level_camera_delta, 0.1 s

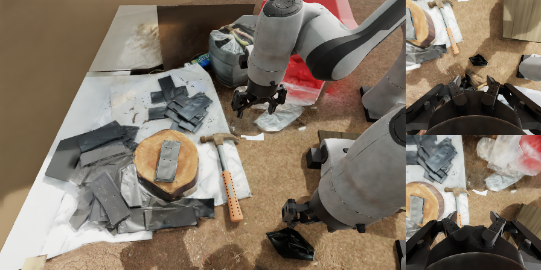R 153 599 471, 1 100 0, 99 -1 17, 85. L 212 518 133, 0 100 0, 99 0 -10, 68. Camera 806, 0 83 55, 100 0 0

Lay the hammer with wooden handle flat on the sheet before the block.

R497502499500500500500 L500500500500500500500
